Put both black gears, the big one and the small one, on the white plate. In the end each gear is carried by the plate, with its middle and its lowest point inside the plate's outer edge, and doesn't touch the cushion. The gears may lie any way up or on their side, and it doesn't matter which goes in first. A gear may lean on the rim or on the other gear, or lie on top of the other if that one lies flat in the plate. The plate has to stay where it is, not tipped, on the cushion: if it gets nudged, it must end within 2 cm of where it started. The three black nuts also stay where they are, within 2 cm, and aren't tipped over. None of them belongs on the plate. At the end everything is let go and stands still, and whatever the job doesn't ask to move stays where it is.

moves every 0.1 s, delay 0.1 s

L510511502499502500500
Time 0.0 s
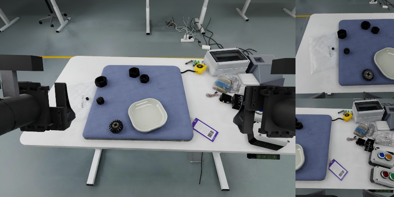C550 R565585300500567574600500500074 L443584307504564577599505491074

L521522503498505500500
L519525501496504500500
L520539497492505501500
L521544499492504501500
L525550500491505501500
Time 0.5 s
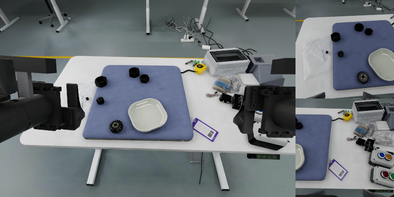C550 R565585300500567574600500500074 L449585309509561579599505484074

L525555501490505501500
L524558502489505502500
L522557501489505502500
L519556501489505502500
L515552500490504502500
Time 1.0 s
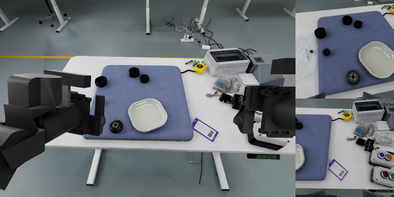C550 R565585300500567574600500500074 L461600313517564575596505474074

L513549499491504502500
L512545497491504502500
L509539495491504502500
L506536494492503502500
L505533495493503502500
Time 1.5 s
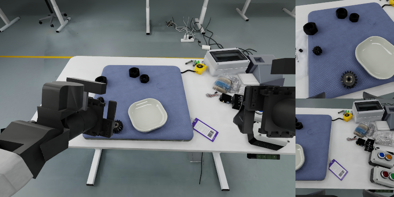C550 R565585300500567574600500500074 L465609315519566572596504471074

L505533494492503502500
L505534493492503502500
L505534493492503502500
L505533493493503502500
L504533492493503502500
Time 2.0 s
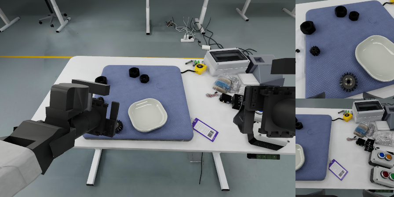C550 R565585300500567574600500500074 L466612317519567572595504471074

L503530491492503502500
L503527490492503502500
L503525490493503501500
L503523490493503501500
L502523490493503501500
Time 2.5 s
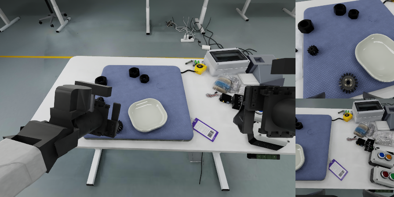C550 R565585300500567574600500500074 L466614317519567571595504470074

L502523490494502502500
L502521491494502502500
L501513494496501501500
L501504498
L500501498
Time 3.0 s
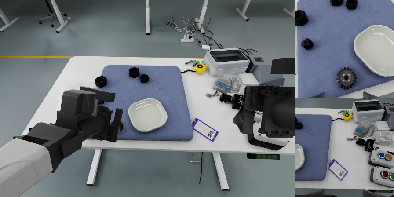C550 R565585300500567574600500500074 L467620315520571567595504468074

hold
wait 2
L500498500
L500498500
L503505506
L505511512
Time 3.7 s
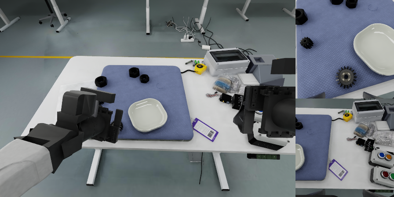C550 R565585300500567574600500500074 L467620315520572567595504468074

L504512511
L503515511499500500500
L504511512
L504511513
L504511511
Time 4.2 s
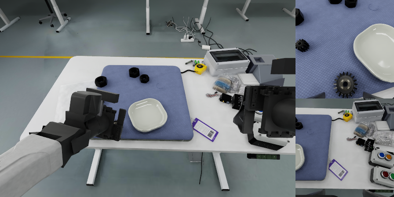C550 R565585300500567574600500500074 L468626319520572567594504467074

L503506509
L503503509
L504502510
L504504511
L504504512
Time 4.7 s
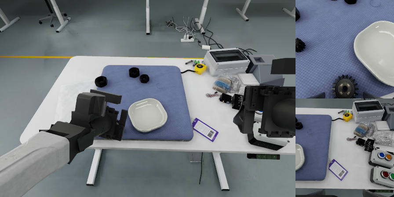C550 R565585300500567574600500500074 L469629320520572566594504467074

L503502512
L503498511
L503496510
L503496510
L502495510
L503495510
L502496509
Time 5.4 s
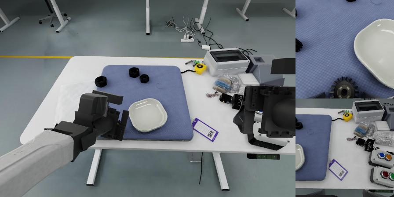C550 R565585300500567574600500500074 L470630322520572566594504467074

L501497506
L500497503
L500497502
L500497501
L500497501
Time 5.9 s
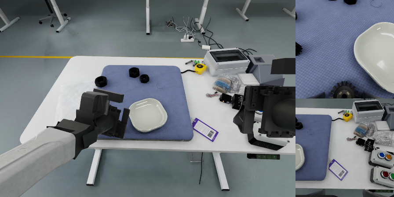C550 R566585300500567574600500500074 L470630323521572566594504467074

L500498500
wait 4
L500499500500501500460
L500499500500501500460
L500499500500501500460
L499499500500501500460
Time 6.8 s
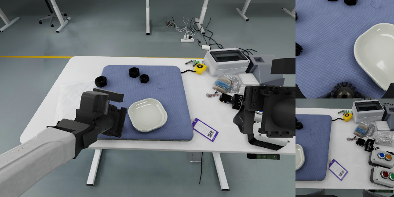C550 R566585300500567574600500500074 L470630323521572567594504467050

L499499500500501500460
L499499500500500500460
L500488500503500499490
L500476501506500499490
L500464501509500498490
L500451502513500496490
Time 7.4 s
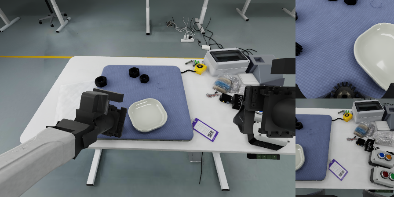C550 R566585300500567574600500500074 L470629322521572566594503467050

L503446505515500496490
L505448505515500496490
L516462511510502497490
L526470518508504498490
L535476524506505499490
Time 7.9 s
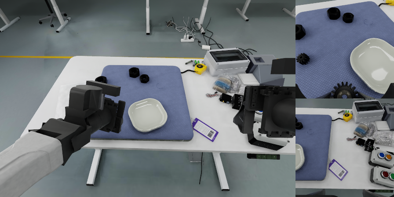C550 R566585300500567574600500500074 L474615325525562574593504465050

L538488526503505499490
L537497524500505500490
L536502523498505501490
L537501524499505501490
L538500525500505500490
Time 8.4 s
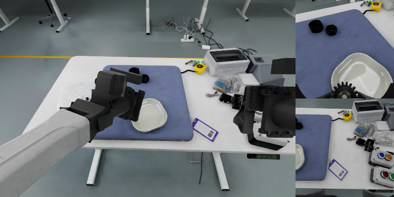C550 R566585300500567574600500500074 L489615333531564570590504456050

L533507522499505501490
L525513517497504502490
L518516513497503502490
L515515511497503502490
L513508509
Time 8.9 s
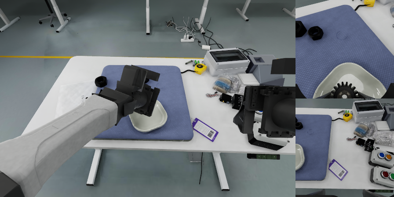C550 R566585300500567574600500500074 L500622339533570564587504451050

L510505507500502500490
L507503505
L506503504500501500490
L505505504
L505505504500501500490
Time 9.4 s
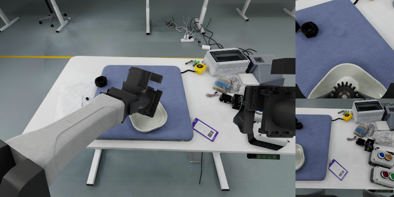C550 R566585300500567574600500500074 L501626340533571562587503450050

L505506504
L505505504500501500490
L505502504
L505498504
L505498503
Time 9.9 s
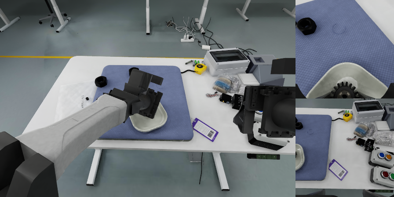C550 R566585300500567574600500500074 L501629340532573561587503450050

L505498503
L505498503
L505498503
L504498502
L502498502
L501498501
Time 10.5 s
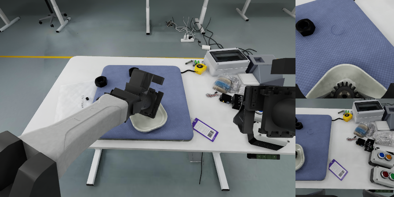C550 R566585300500567574600500500074 L502629341533572561586503450050

L500498501
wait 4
L500499501501500500514
L500499501500500500514
L500500500500500500513
L499503498
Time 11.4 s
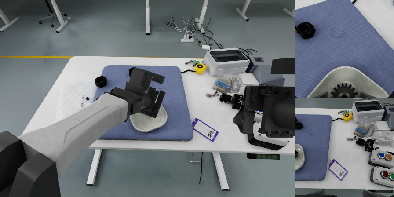C550 R566585300500567574600500500074 L503627342534571562586504449064

L497507495
L497507495
L497507495
L497507495
L498496495500500500500
L498485495502500499500
L498471496505500498500
L498458497507500496500
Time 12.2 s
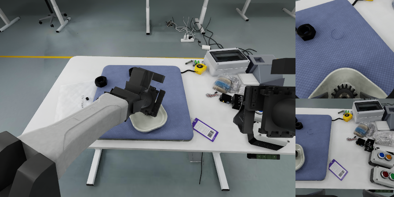C550 R566585300500567574600500500074 L503627342534570562586504449062

L496451498509500496500
L494452499509500496500
L480466499506496497500
L467479500503493498500
L455489501501490499500
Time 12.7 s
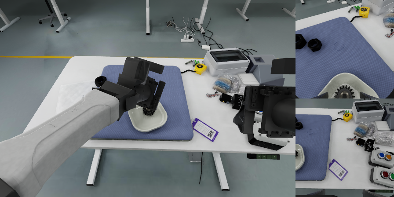C550 R566585300500567574600500500074 L501612341536563568587504450062

L447492504500487499500
L446491503500486499500
L462489502501490499500
L463488500502489499494
L460491499501488499494
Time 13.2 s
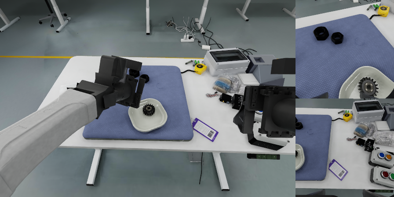C550 R566585300500567574600500500074 L485612343528564571592504460061

L451493500500486500500
L459492502501488500500
L458493501500487500500
L456495500500487500500
L450497500499485500500
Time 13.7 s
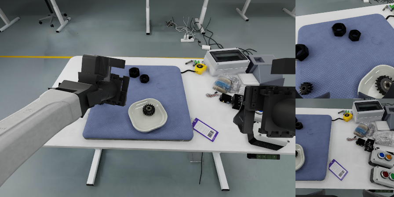C550 R566585300500567574600500500074 L471612345519566573596504471055

L458496499500487500500
L460499499499488501500
L463501499499490501500
L464503500498490500500
L464504500498490500500
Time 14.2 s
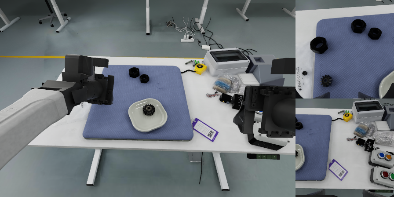C550 R566585300500567574600500500074 L458614346511567573598504482055

L472505500498492501500
L481509501498495500500
L486512501497496500500
L487514501496496501500
L488517502496497501500
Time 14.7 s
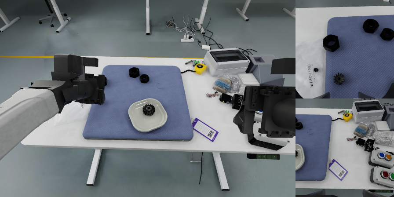C550 R566585300500567574600500500074 L450615346507568573599504487055

L488518503496497501500
L488516503497497500500
L487514504497497501500
L489511504498498501500
L491509504
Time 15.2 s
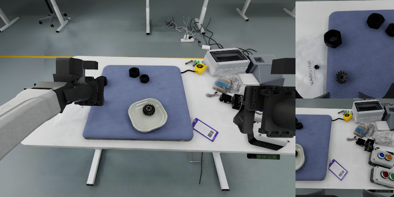C550 R566585300500567574600500500074 L448619346506571570599504488055

L492506503
L492504503
L492504503
L493504503
L496502503
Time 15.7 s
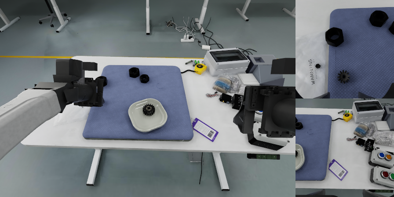C550 R566584300500567574600500500074 L447620346505572570599504489055

L499499503
L500497503
L500497503
L500497502
L500497502
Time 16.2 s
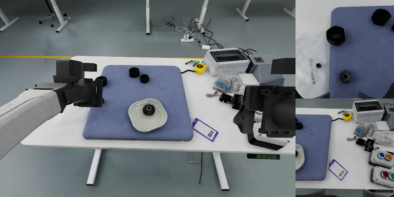C550 R566584300500567574600500500074 L446621347505572569599504489055

L500498501
hold
hold
hold
L501507507
L501512513
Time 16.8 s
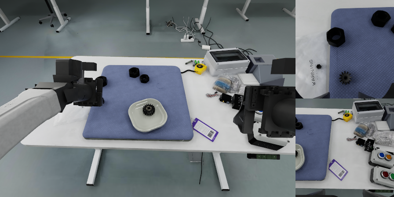C550 R566584300500567574600500500074 L446621347505571570599504489055

L501516515
L501515510
L501511509
L501506509
L501505508
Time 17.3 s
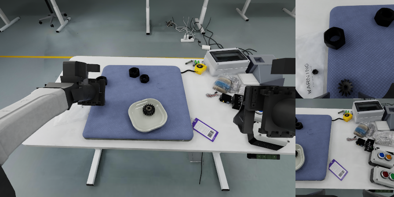C550 R566584300500567574600500500074 L447627353505572570599504489055

L501506507
L501507506
L501507506
L501506506
L501504504
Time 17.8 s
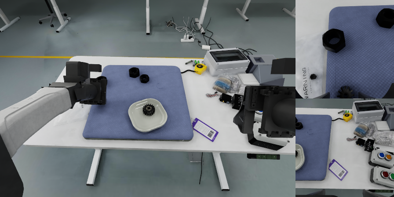C550 R566584300500567574600500500074 L447629355505572570599504489055

L501502502
hold
hold
hold
L501500500500500500460
L501500500499500499460
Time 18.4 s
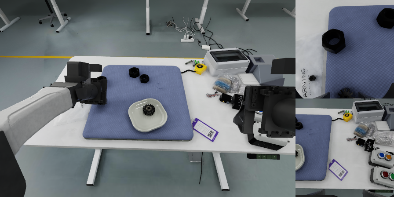C550 R566584300500567574600500500074 L447629356505572570599504489042

L501501500499500500460
L501501500499500500472
L501501498499500500472
L501500498499500500472
L501489499502500499490
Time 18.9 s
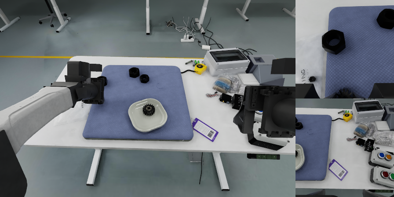C550 R566584300500567574600500500074 L447629356505572570599504489029

L501478499505500499490
L501465499507500499490
L500453499510500499490
L503444499512500499490
L505438498514500499490
L515448492511502499490
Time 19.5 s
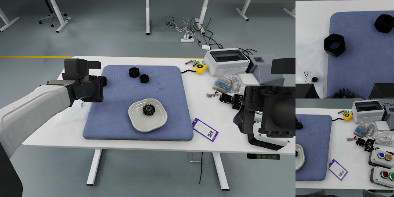C550 R566584300500567574600500500074 L447622357505568573599504490029

L523462486508505499490
L536475480506508499490
L544485474504511499490
L541488474503510499490
L539487474503510499490
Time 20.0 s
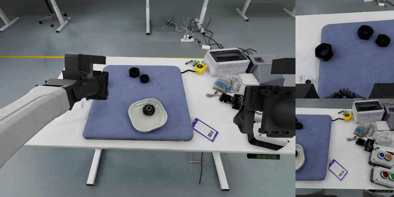C550 R566584300500567574600500500074 L459616351512564575598505481029

L539484475503511499490
L539483475504511499490
L541485474503512499490
L542488473503512499490
L539490474503512499490
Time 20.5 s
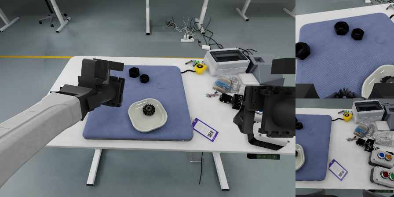C550 R566584300500567574600500500074 L475615344522565573595504468029

L539494473502512499490
L538497473501512500490
L536498474500511500490
L531504477499510500490
L524509480498508500490
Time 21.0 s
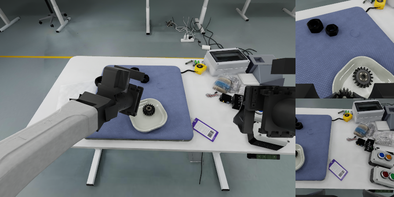C550 R566584300500567574600500500074 L489617336530566569590504456029

L517514482497506501490
L514516484497505502490
L511517486497504502490
L507520489496503502490
L503522490496502502490
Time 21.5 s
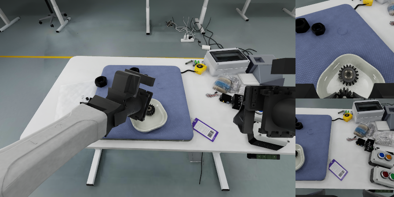C550 R566584300500567574600500500074 L496619333534567566587504451029

L501521491496501502490
L501519491496501502490
L502518492496501502490
L502518492496501502490
L503515492497501502490
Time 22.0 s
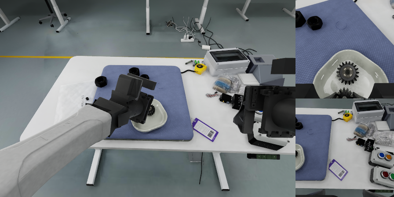C550 R566584300500567574600500500074 L496624332533570563587504451029

L503511492
L502507492
L502506493
L501506493
L501506493
L501506493
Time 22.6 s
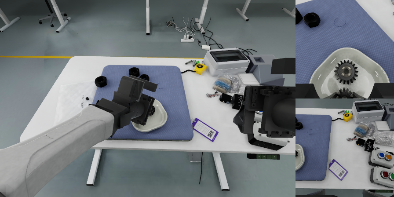C550 R566584300500567574600500500074 L497626331533571562586504450029

L500504495
hold
hold
hold
hold
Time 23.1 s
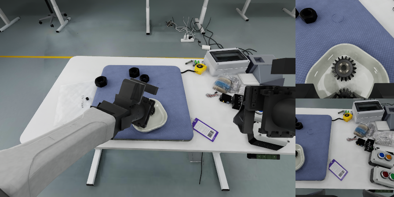C550 R566584300500567574600500500074 L497628330533572561586504449029

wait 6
L499498500501500499514
L499498500501500499514
L499498500500500500514
L500497500
L500496501
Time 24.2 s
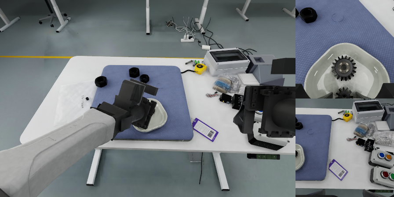C550 R566584300500567574600500500074 L497629329533572561586504449043

L500496501
L500496501
L500496502
L501485502503500498500
L501473502506500497500
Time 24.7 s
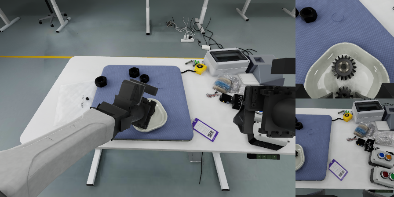C550 R566584300500567574600500500074 L496628329533572561586504449043

L499457498507500496500
L496449493507500496500
L492446485505500497500
L489445480503500498500
L494460488503500498500
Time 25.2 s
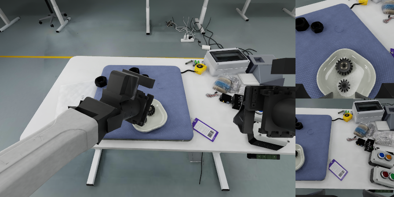C550 R566584300500567574600500500074 L494612324535568564586504449043

L500475500504500497500
L502491505
L502501504
L503501504
L503501504
L502501504
